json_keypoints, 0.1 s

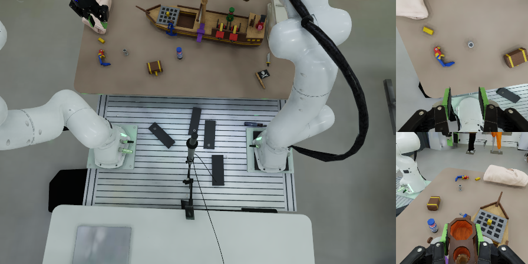R 571 -9 241, -33 86 -39, 94 35 -3, 41. L 388 381 252, 0 0 -100, -18 -98 0, 45. Camera -240 -26 1003, 25 0 -97, 3 -100 1
{"right": {"points": [610.9, -112.3, 288.6, 542.8, -20.1, 241.9, 599.6, 1.1, 240.4]}, "left": {"points": [387.8, 381.3, 372.1, 382.2, 348.7, 252.2, 393.8, 413.1, 252.0]}}

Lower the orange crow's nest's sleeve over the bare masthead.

{"right": {"points": [610.9, -111.4, 276.1, 561.7, -12.0, 229.1, 580.7, -4.9, 228.6]}, "left": {"points": [387.8, 381.4, 372.1, 382.2, 348.9, 252.2, 393.8, 413.0, 252.0]}}
